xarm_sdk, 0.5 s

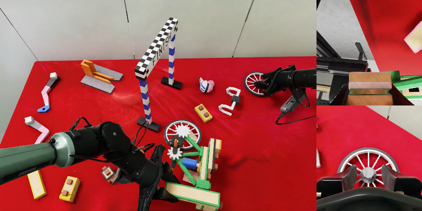R 513 -367 31, 53 47 -71, 67 -75 0, 42. L 115 -20 135, -30 -67 -68, 95 -24 -18, 31. Camera 13 -3 693, 52 3 -85, -1 -100 -4
right.set_servo_cartesian([513.0, -366.8, 31.0, 179.7, -44.8, 41.9])
right.set_gripper_position(361)
left.set_servo_cartesian([115.1, -19.6, 135.4, -164.9, 45.1, 87.0])
left.set_gripper_position(263)

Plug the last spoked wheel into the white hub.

right.set_servo_cartesian([514.0, -366.2, 30.6, 179.1, -44.8, 42.6])
right.set_gripper_position(0)
left.set_servo_cartesian([115.4, -19.6, 135.1, -164.9, 45.1, 87.0])
left.set_gripper_position(0)
